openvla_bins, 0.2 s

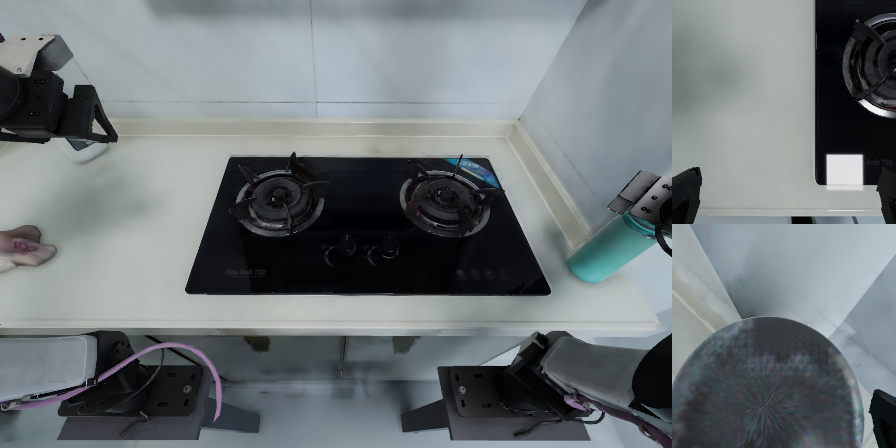R 526 -11 472, 51 3 86, 70 57 -43, 90. L -362 -123 401, 0 16 99, 100 0 0, 90. Camera 544, 0 -60 -80

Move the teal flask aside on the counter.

128 128 128 128 128 128 255 128 128 128 128 128 128 255
